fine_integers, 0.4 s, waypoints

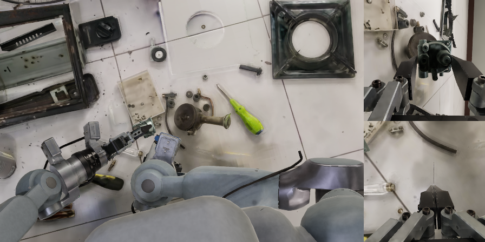R 246 -12 47, 23 -10 -97, -54 -84 -4, 2. L 325 17 110, 32 -86 -39, 0 -41 91, 39. Camera 100 -19 1474, 16 -4 -99, -25 -97 0
24616,-1194,4710,29591,-8691,3829,217,32486,1651,10970,19728,2154,3221,3901

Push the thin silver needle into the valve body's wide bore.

24288,-693,6240,30847,-7000,4246,96,32340,1536,10921,19817,1738,3129,0
